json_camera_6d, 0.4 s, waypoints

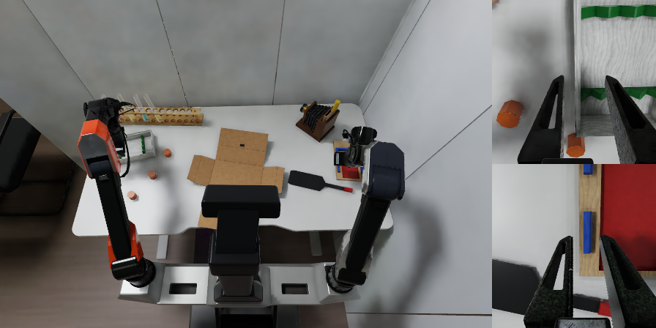R 371 -13 1042, 3 4 100, 100 5 -3, 19. L -481 -51 1063, -15 49 86, -24 -86 45, 31. Camera 986, -1 -48 -88
{"right": {"position": [0.371, -0.013, 1.042], "rotation": [0.055, -0.998, 0.036, 0.998, 0.054, -0.028], "gripper": 0.019}, "left": {"position": [-0.481, -0.051, 1.063], "rotation": [-0.960, 0.140, -0.243, -0.238, -0.863, 0.446], "gripper": 0.031}}

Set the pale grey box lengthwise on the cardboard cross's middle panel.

{"right": {"position": [0.374, -0.007, 1.041], "rotation": [0.066, -0.996, 0.060, 0.997, 0.063, -0.044], "gripper": 0.020}, "left": {"position": [-0.484, -0.043, 1.062], "rotation": [-0.956, 0.133, -0.260, -0.246, -0.847, 0.472], "gripper": 0.032}}
